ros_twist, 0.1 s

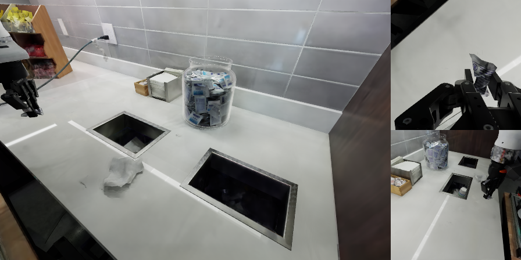R 307 122 116, -2 3 -100, 59 80 1, 26. Camera 231 -575 399, 67 44 -60, 57 -82 3

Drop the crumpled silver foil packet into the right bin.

twist: {linear: {x: 0.036, y: -0.110, z: -0.015}, angular: {x: 0.00, y: 0.00, z: 0.00}}
gripper: {position: 0.000}
